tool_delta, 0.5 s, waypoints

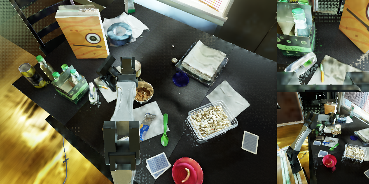R -151 722 455, -73 53 43, 48 -6 88, 27. Camera 805, -1 87 49, 100 1 0

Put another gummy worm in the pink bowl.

R489501527504496505502
